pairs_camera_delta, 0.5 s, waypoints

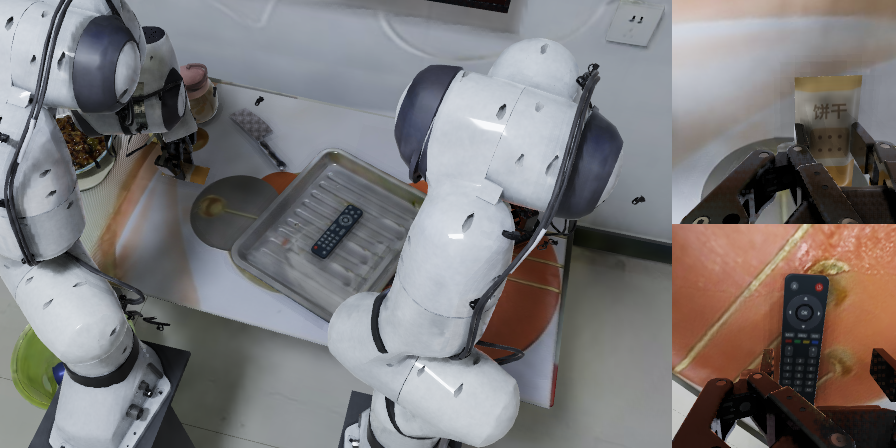R 316 -8 1294, 1 57 82, -45 -73 52, 75. L -316 -117 1393, 1 58 82, 30 -78 55, 36. Camera 1136, 0 -57 -82

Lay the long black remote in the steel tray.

R: position x=+27 y=+20 z=+27 rotation rx=+0.1 ry=+2.1 rz=+3.3 grip=+1 | L: position x=+2 y=+1 z=-1 rotation rx=+0.0 ry=-0.1 rz=-0.1 grip=-36
